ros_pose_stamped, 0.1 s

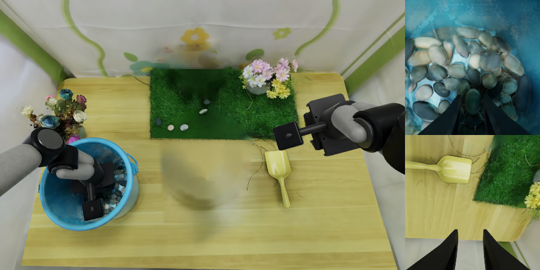R 391 -191 241, 15 0 -99, 96 25 14, 26. L 291 326 32, -29 2 -96, -26 96 10, 24. Camera 219 35 731, 33 2 -95, 1 -100 -2
right_pose: {position: {x: 0.3909, y: -0.1913, z: 0.2414}, orientation: {x: 0.609, y: 0.790, z: 0.046, w: 0.058}}
right_gripper: {position: 0.0263}
left_pose: {position: {x: 0.2913, y: 0.3263, z: 0.0318}, orientation: {x: 0.137, y: -0.980, z: -0.032, w: 0.144}}
left_gripper: {position: 0.0236}

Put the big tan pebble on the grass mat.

right_pose: {position: {x: 0.3908, y: -0.1914, z: 0.2413}, orientation: {x: 0.609, y: 0.790, z: 0.046, w: 0.059}}
right_gripper: {position: 0.0262}
left_pose: {position: {x: 0.2916, y: 0.3264, z: 0.0317}, orientation: {x: 0.137, y: -0.980, z: -0.032, w: 0.144}}
left_gripper: {position: 0.0133}
